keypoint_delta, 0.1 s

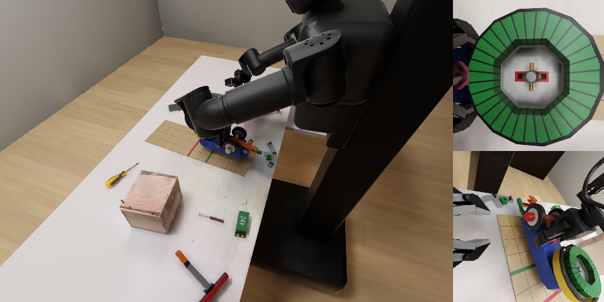R 91 736 937, 4 62 -79, -79 50 36, 42. L -14 768 785, 0 100 0, 42 0 91, 80. Camera 851, 0 73 68, 100 0 0

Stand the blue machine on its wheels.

R500500500504498498496502502 L500498500483499465518500540
